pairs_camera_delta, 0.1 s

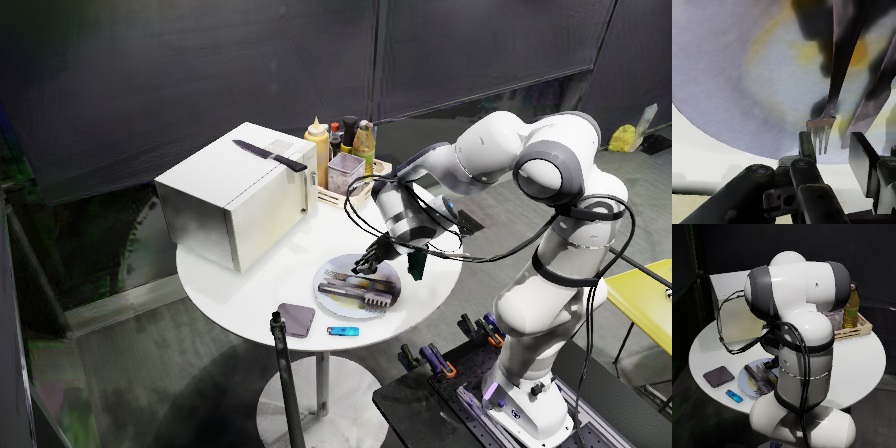R 64 123 1391, -62 49 62, -29 59 -75, 27. Camera 1031, 0 -78 -63

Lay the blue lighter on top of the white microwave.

position x=+9 y=-14 z=-58 rotation rx=+0.6 ry=+0.5 rz=-4.5 grip=+18
